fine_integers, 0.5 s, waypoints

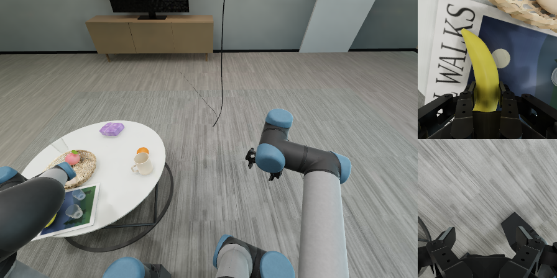R 323 -248 252, -1 -1 -100, -67 -74 1, 85. L 285 712 38, 0 -1 -100, 49 -87 1, 29. Camera -90 -20 881, 70 -2 -72, -3 -100 0
32259,-24806,25169,29204,-11301,-106,8496,28489,71173,3775,30355,7858,21,2908

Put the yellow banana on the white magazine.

32256,-24806,25163,29203,-11301,-108,8498,28421,71115,3562,30347,7856,-35,5083
